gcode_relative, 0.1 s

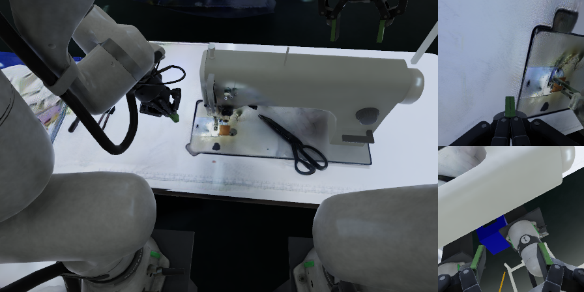R 358 -211 348, -38 -14 -92, -36 -89 28, 71. L 381 173 50, 0 -39 -92, 16 -91 38, 0. Camera -105 0 723, 51 6 -86, 6 -100 -3

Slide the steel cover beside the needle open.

T1 G91 G1 X-10.0 Y4.9 Z-6.6 A-2.6 B0.0 C-1.1 S66.3
T2 G91 G1 X0.4 Y-13.3 Z-6.2 A-0.7 B0.4 C0.5 S0.0
